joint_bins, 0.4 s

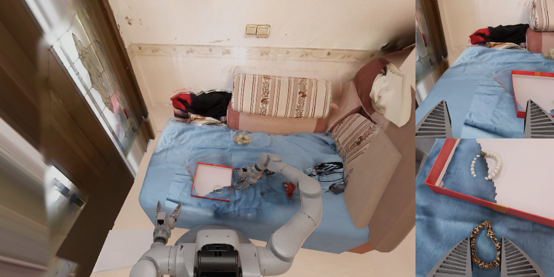R joints 38 -52 -114 -79 32 -6 58, 529 -186 20, -4 38 -92, 99 14 1, 46. L joints 128 -2 -9 -164 -6 17 -6, 335 257 177, 93 0 -38, -1 -100 -1, 119. Camera -119 15 1273, 66 2 -75, 1 -100 -2

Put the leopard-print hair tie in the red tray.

136 123 128 118 128 121 132 1 128 128 128 128 128 128 128 253
